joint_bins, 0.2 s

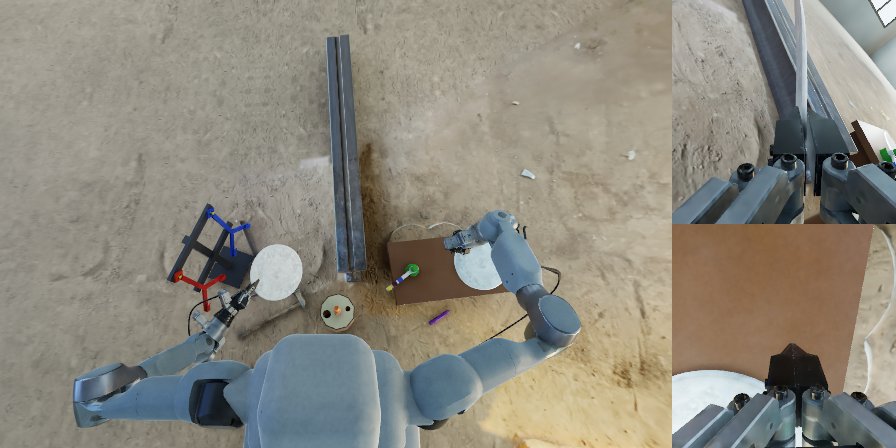R joints 1 25 -58 66 3 19 -61, 469 -451 225, 5 22 -97, 96 26 11, 0. L joints 77 -18 25 -89 -109 -35 46, 337 282 252, 80 -57 -17, -30 -63 72, 3. Camera 79 -26 1516, 36 1 -93, 0 -100 -1

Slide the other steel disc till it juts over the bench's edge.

119 135 142 111 106 119 138 0 153 142 114 133 130 102 130 0
